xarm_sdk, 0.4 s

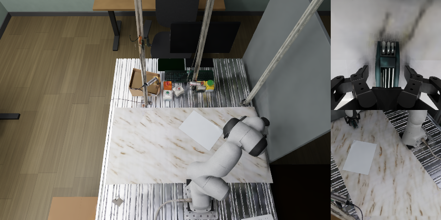R 361 -396 17, 0 0 -100, -100 0 0, 65. Camera -189 232 1575, 46 0 -89, 0 -100 0
arm.set_servo_cartesian([360.6, -396.1, 16.9, 179.7, 0.3, -89.9])
arm.set_gripper_position(647)

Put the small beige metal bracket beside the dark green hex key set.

arm.set_servo_cartesian([360.8, -395.7, 40.1, 179.6, 0.2, -89.9])
arm.set_gripper_position(667)
